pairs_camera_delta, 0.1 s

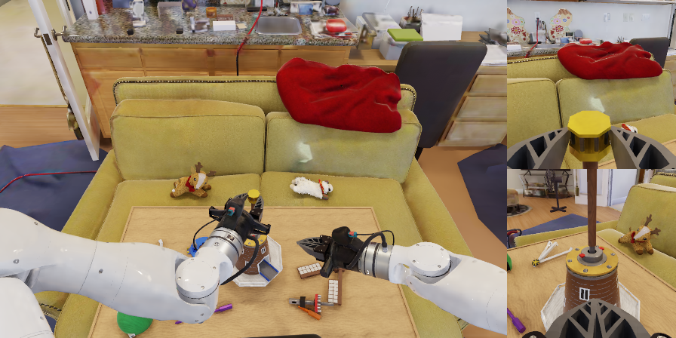R 128 200 869, -83 -7 56, 49 -58 65, 0. L -3 77 843, 35 -49 79, 93 27 -25, 28. Camera 979, 2 -74 -68

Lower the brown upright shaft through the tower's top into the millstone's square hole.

R: position x=+0 y=+0 z=+0 rotation rx=-0.1 ry=+0.0 rz=+0.0 | L: position x=-1 y=+4 z=+4 rotation rx=+0.1 ry=-0.1 rz=-0.1 grip=-28
